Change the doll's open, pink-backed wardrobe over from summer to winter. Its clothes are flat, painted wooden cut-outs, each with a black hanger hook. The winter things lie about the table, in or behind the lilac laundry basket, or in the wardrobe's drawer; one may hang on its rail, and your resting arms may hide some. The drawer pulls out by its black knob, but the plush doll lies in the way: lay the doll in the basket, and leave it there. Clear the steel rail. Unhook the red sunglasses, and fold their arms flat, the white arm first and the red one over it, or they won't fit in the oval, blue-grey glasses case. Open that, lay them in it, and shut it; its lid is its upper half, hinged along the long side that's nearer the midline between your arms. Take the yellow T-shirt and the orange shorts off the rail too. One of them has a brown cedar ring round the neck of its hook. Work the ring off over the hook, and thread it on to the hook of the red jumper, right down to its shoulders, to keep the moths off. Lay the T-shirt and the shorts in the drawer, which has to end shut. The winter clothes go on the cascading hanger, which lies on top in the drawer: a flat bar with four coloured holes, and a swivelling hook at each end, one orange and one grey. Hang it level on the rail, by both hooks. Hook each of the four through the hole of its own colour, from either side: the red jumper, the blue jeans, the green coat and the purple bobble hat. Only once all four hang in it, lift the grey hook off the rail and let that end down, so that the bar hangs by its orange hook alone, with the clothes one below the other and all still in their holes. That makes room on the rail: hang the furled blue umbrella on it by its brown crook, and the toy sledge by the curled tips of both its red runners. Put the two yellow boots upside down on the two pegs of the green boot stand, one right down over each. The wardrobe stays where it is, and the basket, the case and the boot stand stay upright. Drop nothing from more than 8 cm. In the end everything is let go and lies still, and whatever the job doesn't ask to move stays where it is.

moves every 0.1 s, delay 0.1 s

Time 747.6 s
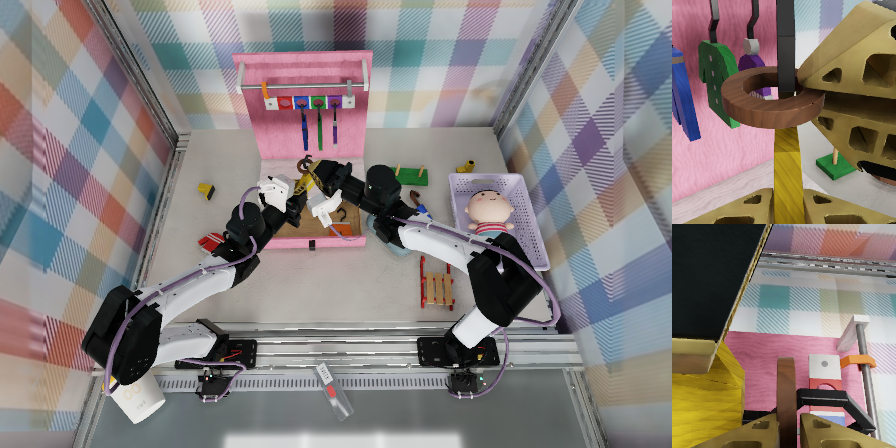C560 R480658379416498554497400491006 L478669375554502584584501445010

R502486495
R502486495
R502486495
R502487495
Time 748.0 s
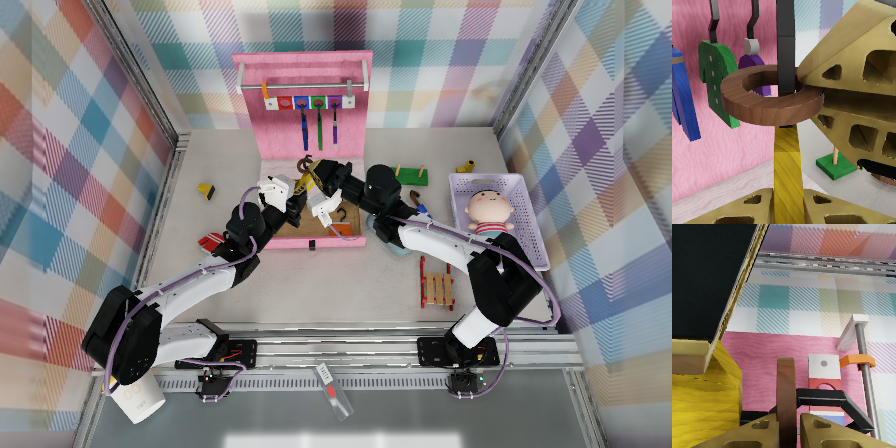C560 R480658379416498554497400492007 L478669375554502584584501445010

R502487495
R501487495
R502487495
R502487495
R502487495
R502487495
R502487495
R501487495
R501489496
R500494497
hold
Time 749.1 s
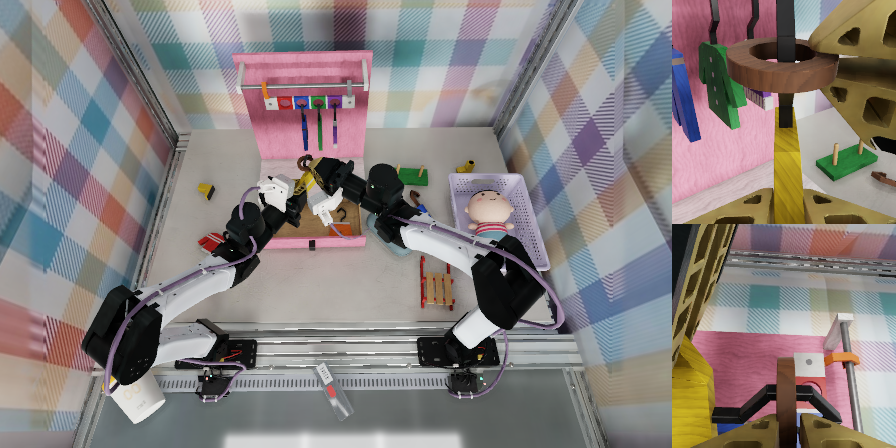C560 R481655378416495554499401490007 L478669375554501584584501445010

hold
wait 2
R499500499493499504500
R499500499486499508500
R499498499481498512500
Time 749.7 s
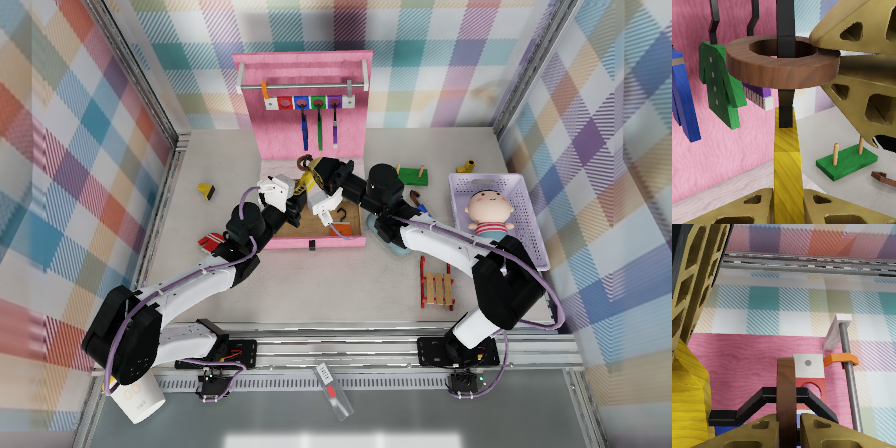C560 R481655378416495554501400493007 L478669375554501584584501445010

R500497499478498514500
R501497500477498515500
R501496499476498516500
R501496500476498516500
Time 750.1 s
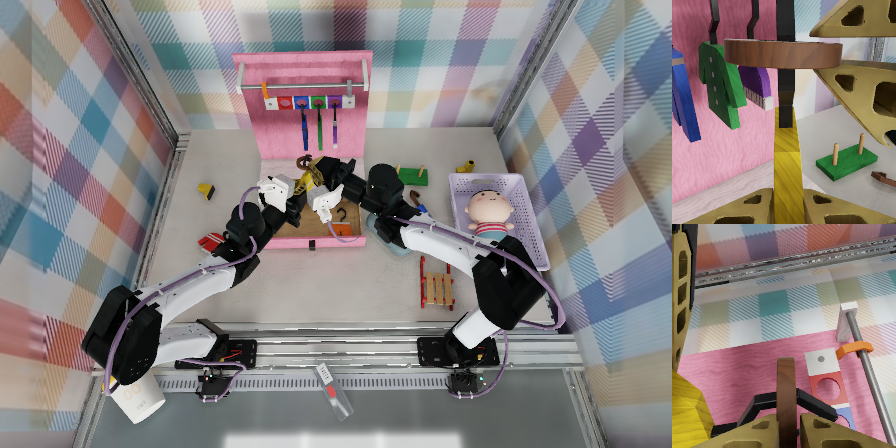C560 R480654378416494554517403515007 L478669375554501584584501445010

R501496500475498516500
R501496501475498516500
R501496501475498516500
R502497502475498516500
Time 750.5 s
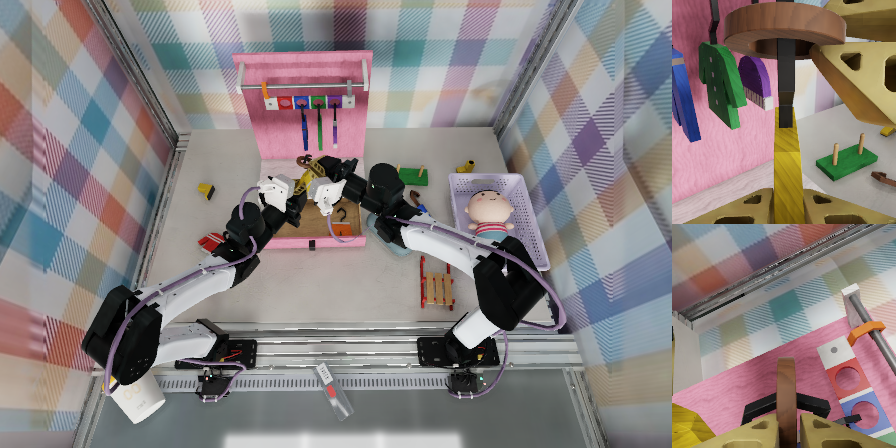C560 R481653378416493554531413537007 L478669375554501584584501445010

R502498502475498516500
R502499503475498516500
R503498503475499516500
R503498504476499516500
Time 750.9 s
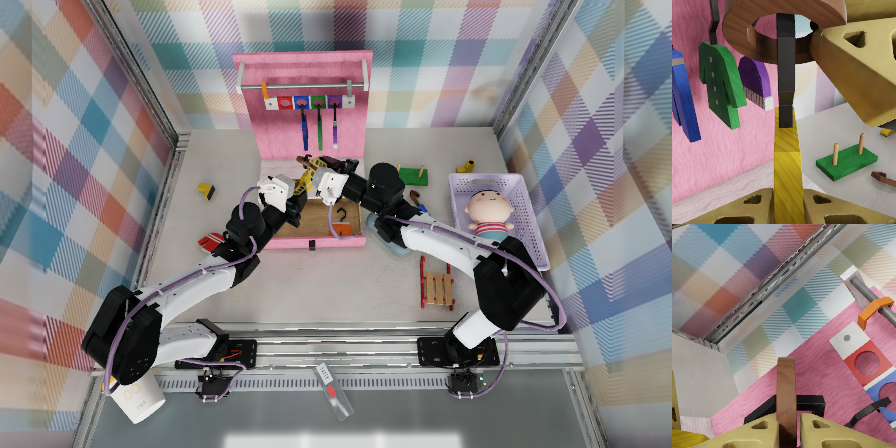C560 R481652378416493554543430557007 L478669375554501584584501445010

R503498504476499516500
R504497505476499516500
R504497505476499516500
R504497505476499516500
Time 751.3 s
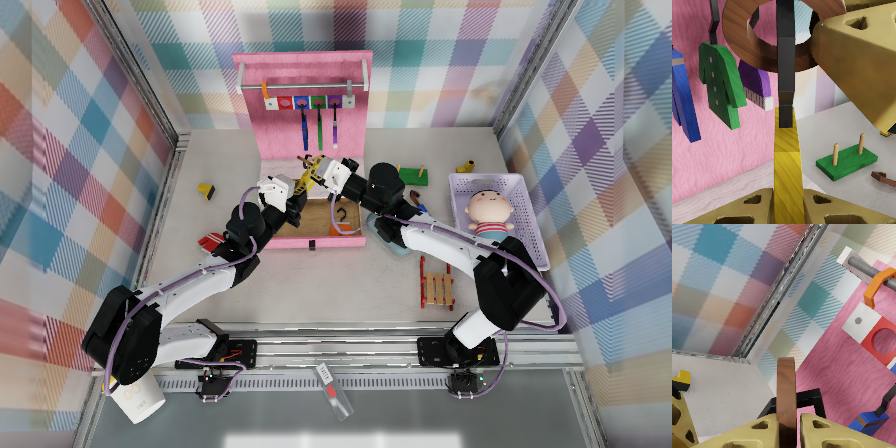C560 R481652378416493554550450570007 L478669375554501584584501445010

R503498505476499516500
R503498505476499516500
R504498505476499516500
R504499505482500511500
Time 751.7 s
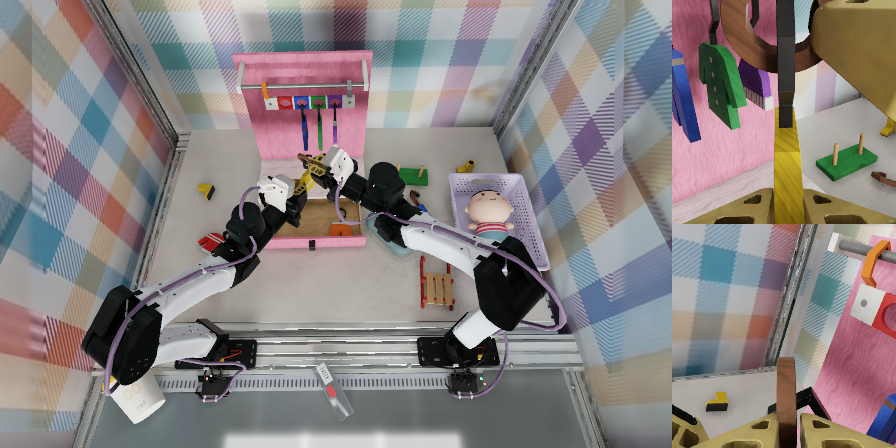C560 R481652378416493554554476580007 L478669375554501584584501445010

R504499505489500507500
R504499505495501503500
R504500505497501501500
R504500505
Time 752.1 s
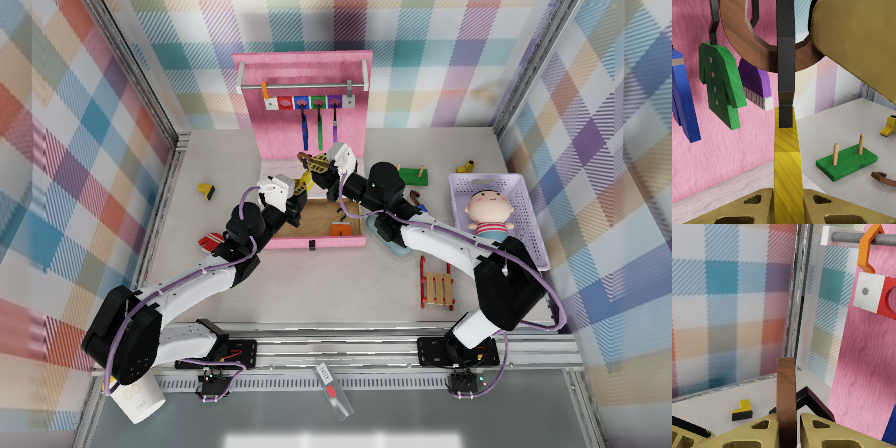C560 R481651378416493554555490583007 L478669375554501584584501445010

R504500505
R504501505
R504501505
R504502505
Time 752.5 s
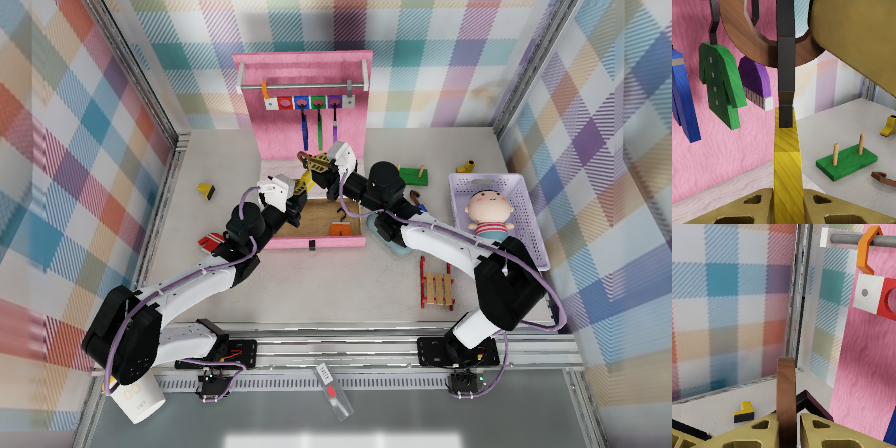C560 R481651378416492554555491583007 L478669375554501584584501445010

R504502505
R504502505
R503502504
R503503504
R503503504
R503503504
R503503504
R503503504
R503503504
R502503503
R501502502
hold
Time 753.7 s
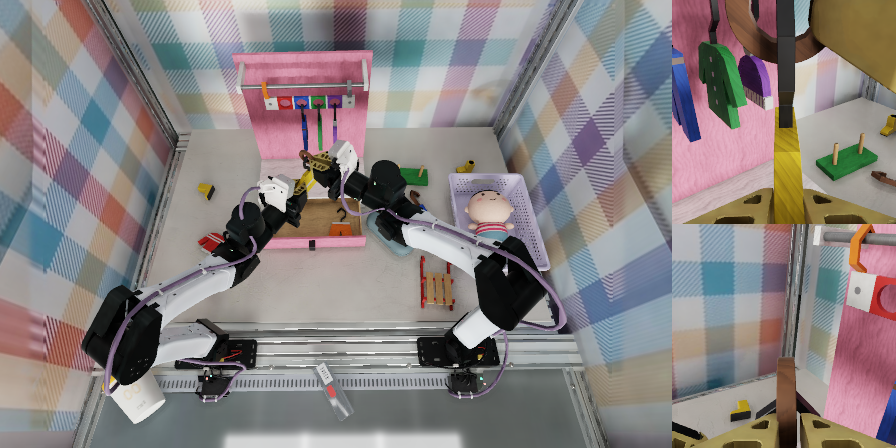C560 R482651379417493555556491583007 L478669375555501584584501445010

hold
hold
R501501502495500504500
R502501503488500508500
R503502504482499511500
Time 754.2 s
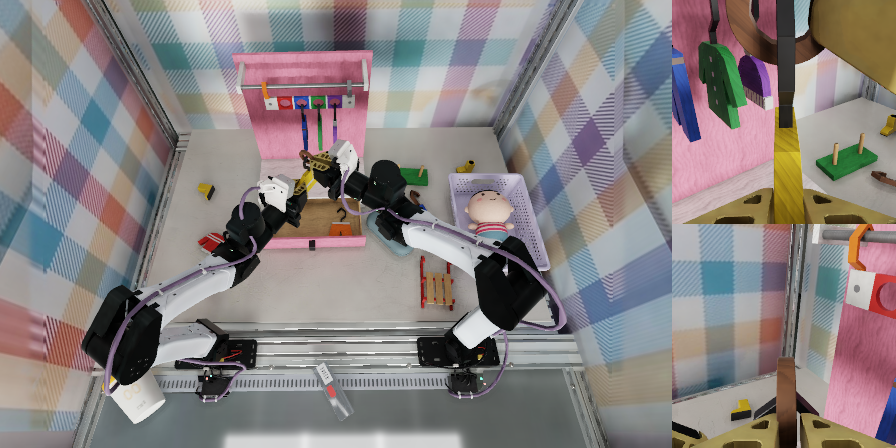C560 R482651380417493555556493583007 L478669375555501584584501445010

R503504505479499513500
R504504507482500511500
R503506507485500508500
R503506508490501505500
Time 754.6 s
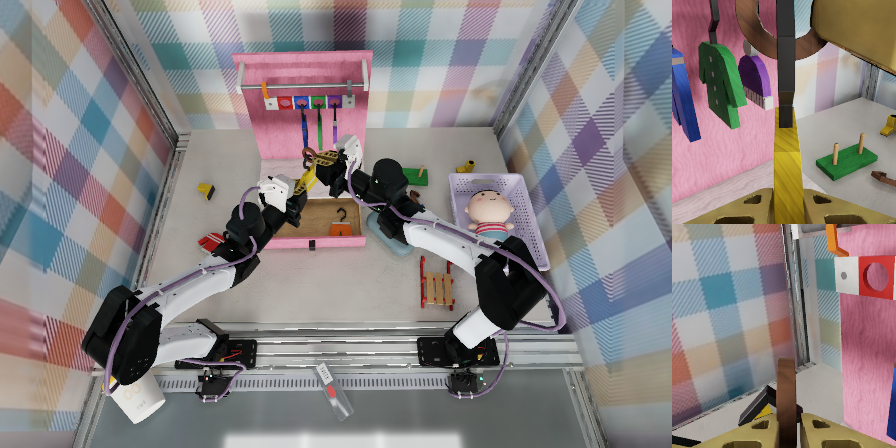C560 R484651381418493557556514582007 L478669375555501584584501445010

R503507509493501503500
R501508507496501501500
R501508508497501500500
R501509509
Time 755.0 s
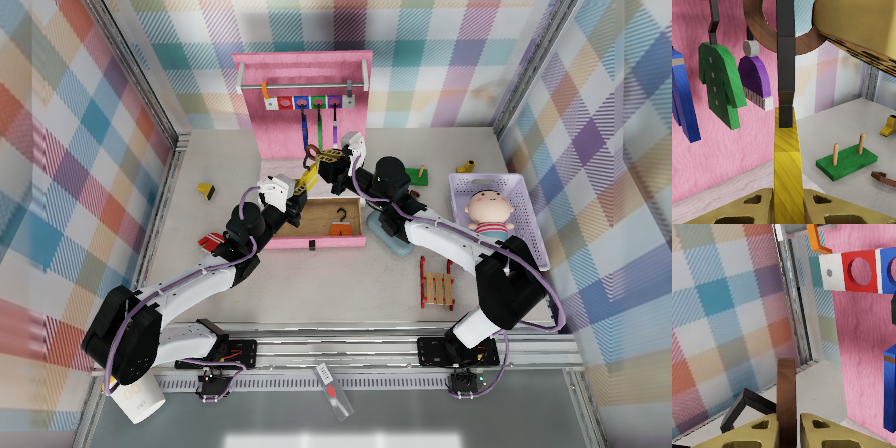C560 R485651383419494558556519580007 L478669375555501584584501445010

R501509508
R501509510498502500500
R500511510497502500500
R499512508
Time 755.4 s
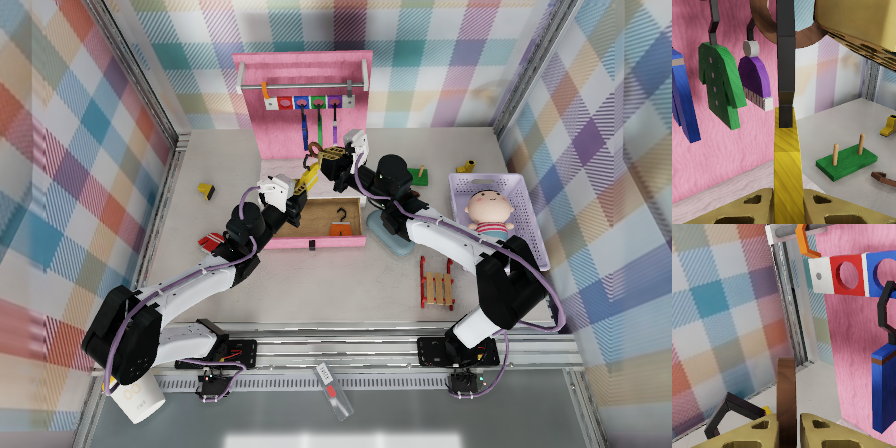C560 R486651384420493559557519580007 L478669375555501584584501445010

R498512508
R498513507
R497513506
R497513506
R497513506
R497513506
R497513506
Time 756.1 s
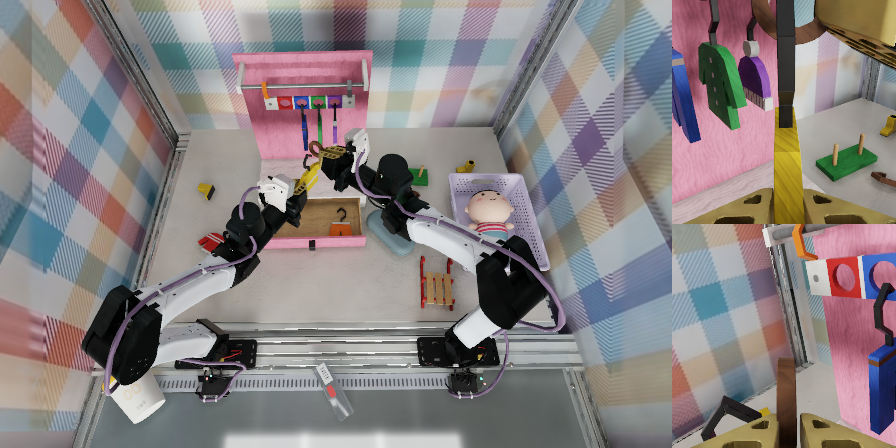C560 R487651385420493560558520579007 L478669375555501584584501445010

R498511506
R499506503
hold
hold
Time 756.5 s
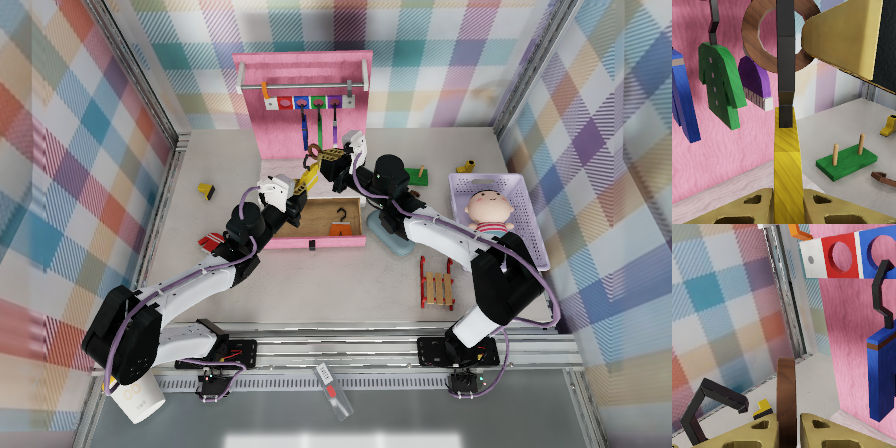C560 R486654386420496560558521579007 L478669375555501584584501445010

hold
R514499494 L495495492495498499492
R527500487 L491490484489496498492
R538501479501501500500 L486484479486495496492
R542496487502504501500 L487485482484495495492
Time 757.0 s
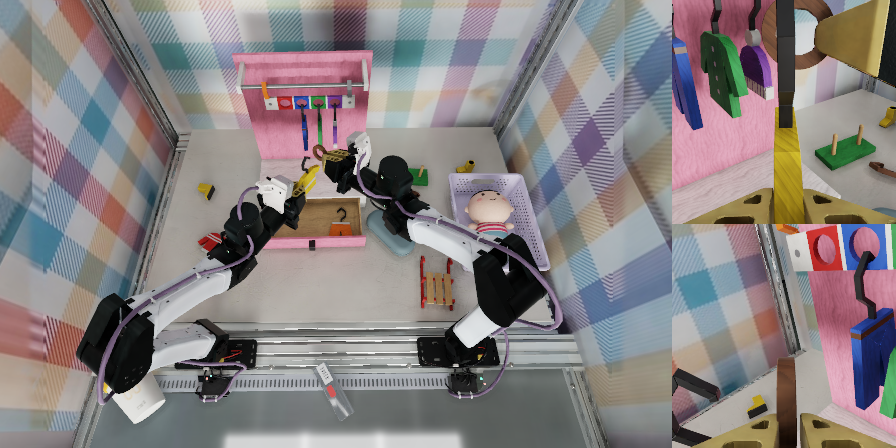C560 R491656386421498562560522577007 L476667372554506584584498446010

R540491498503506501500 L488500488481496496492
R539495510502507501500 L489516492477497498492
R526503506501505500500 L493521495480497500492
R525504507500505500500 L493518496481499499492
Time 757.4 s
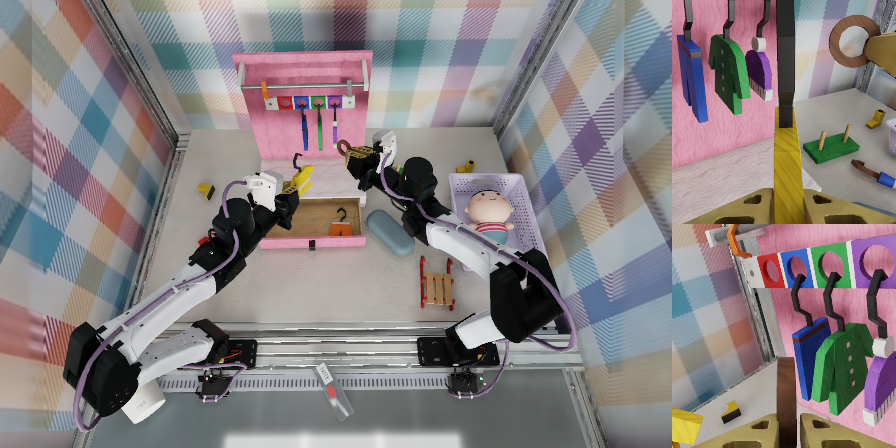C560 R506654390429496570568521570007 L473664368552517584585487450010

R527501508501505500500 L493514498482499498492
R535499514501508500500 L493512499482500496492
R527499509501506500500 L495509498486501496492
R512499500 L497515499482502496492
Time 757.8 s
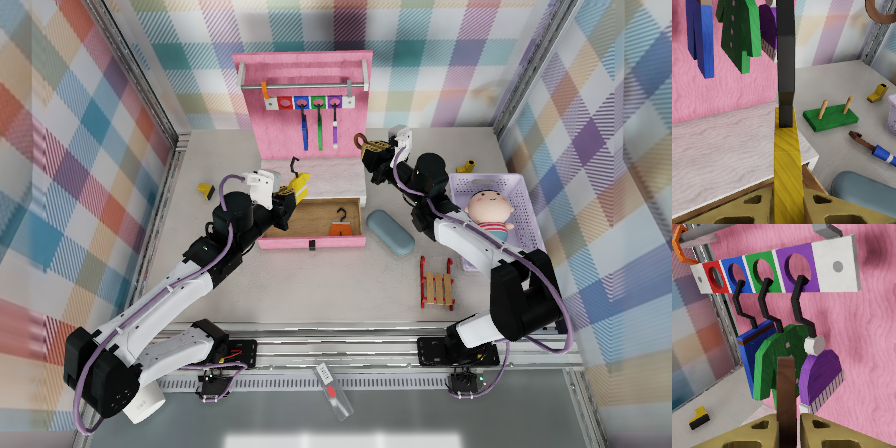C560 R514655395434496575573521565007 L471666368551527582586480453010

R501499494 L497520500477504496492
R498499492 L497523502473504495492
R498499492 L497528501471505495492
R498499492 L499532498469506495492
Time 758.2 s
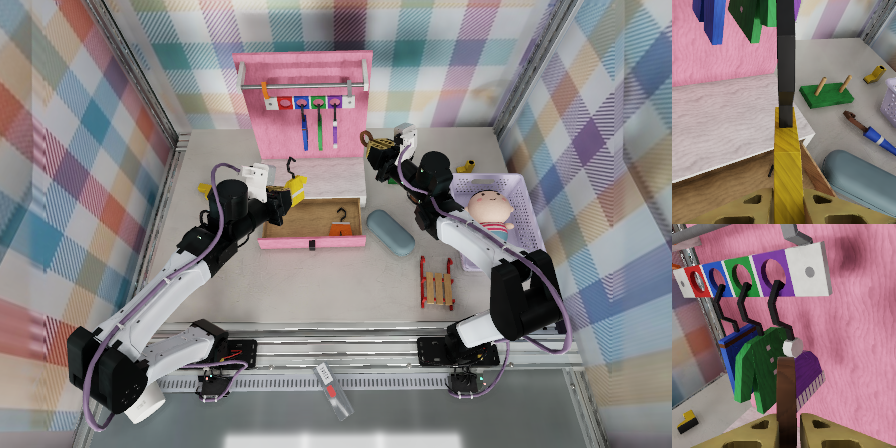C560 R516655396436496576574521563007 L469669369553540575585470457010

R498499492 L499532496468507494492
R498499492 L499530496468506494492
R498499493 L499529494469506494492
R499499494 L500529493468506494492
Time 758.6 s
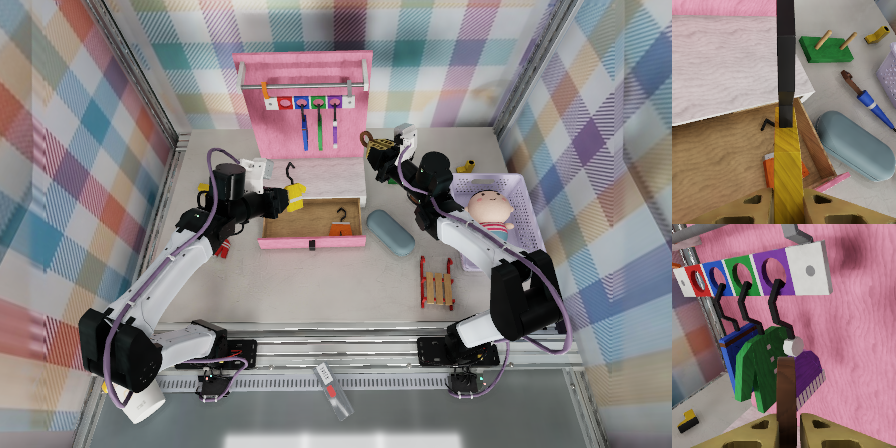C560 R516655396436496576574521564007 L467677371557558558582454465010

R499499494 L499529492468506493492
R499499494 L498529493468506493492
R499499494 L498528492467506493492
R499498494 L500528499468507492492
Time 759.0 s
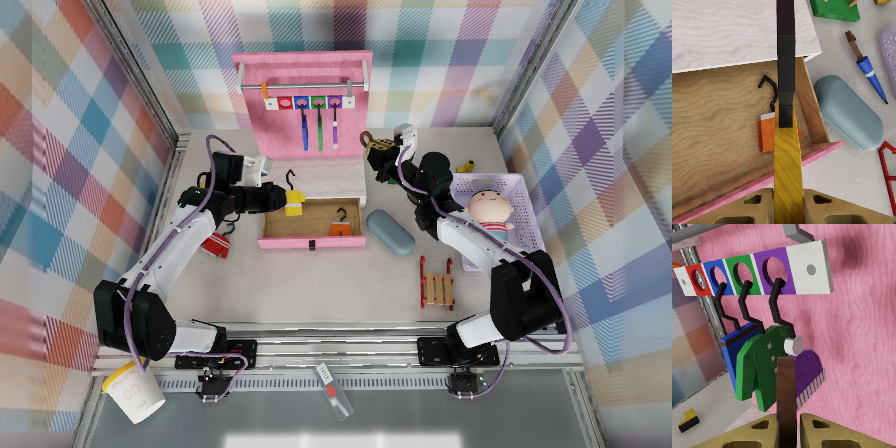C560 R516655395435496576574521564007 L465683373561567542579444475010

R499498494 L501529506470509490492
R500497495 L511534505477508491492
R500498496 L521536499483506493492
R500499497 L527533493489505495492
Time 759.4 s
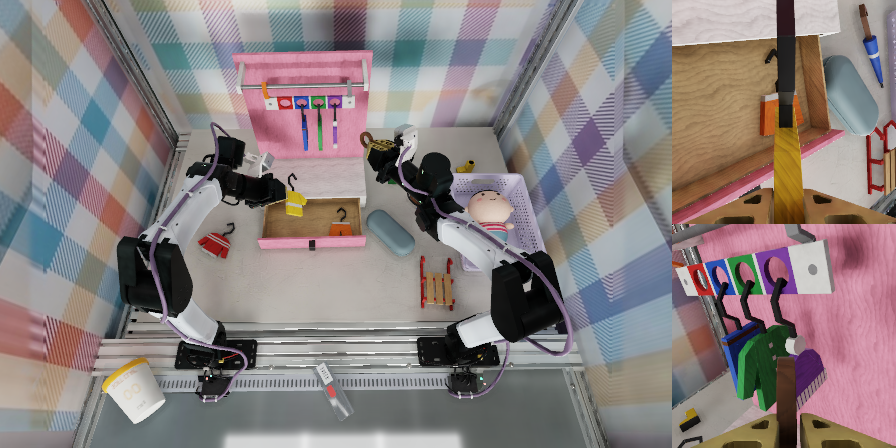C560 R516655395435496576574521564007 L465693379566572522575435488010

R499499497 L526527494492504496492
R499499497 L518531495490502497492
R499498497 L510534495488500498492
R499498497 L506534493488500499492
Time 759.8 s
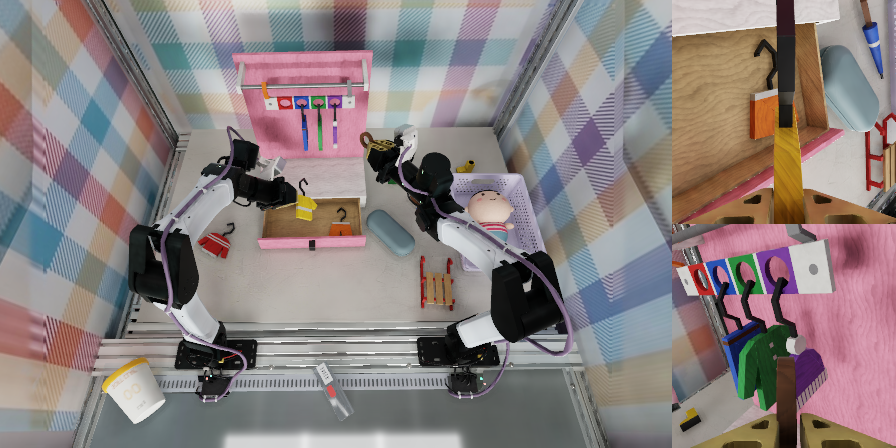C560 R516655395435496576574521564007 L471697379568571519573434486010

R499499497 L505532491488500499492
R499499497 L505529491489500499492
R500498497 L505527491489500499492
R500498497 L505527490489501499492
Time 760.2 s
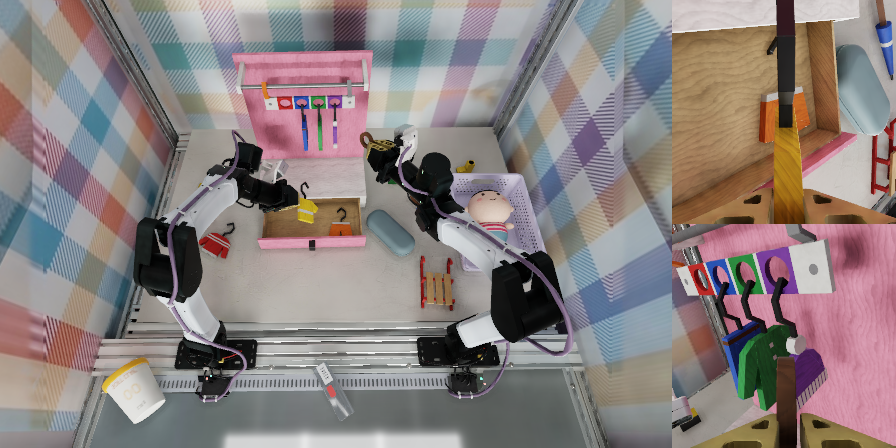C560 R516655395435496576574521564007 L471701380567572517574433489010

R500499497 L504527489489501499492
R499498497 L504527489489501499492
R499499497 L504523489490501499492
R499499497 L504521489490501499492
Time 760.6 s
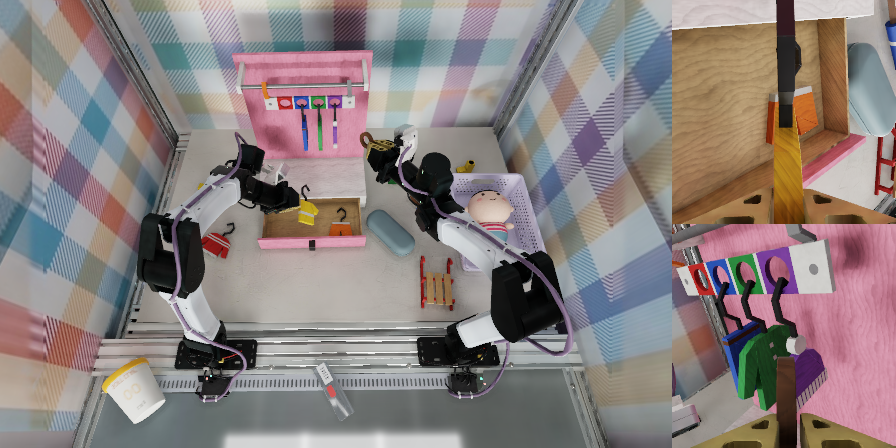C560 R516655395435496576574521564007 L472705380567573515574434491010

R499498497 L504518488491501498492
R499498497 L504517488491501498492
R499498497 L504516488491501498492
R500499497 L504516488491501498492
R500498497 L504516488491501498492
R500498497 L504516488491501498492
R500498497 L504516488491500498492
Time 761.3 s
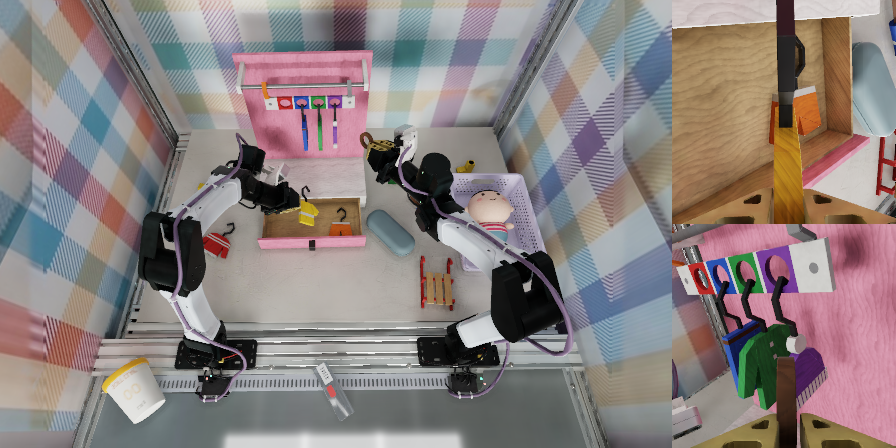C560 R516655395435496576574521564007 L472706380567573514574433492010

R500498497 L503515489492500499492
R500498497 L502510491494500499492
R499498498 L502505494497500499492
R499499498 L502504495497500499492
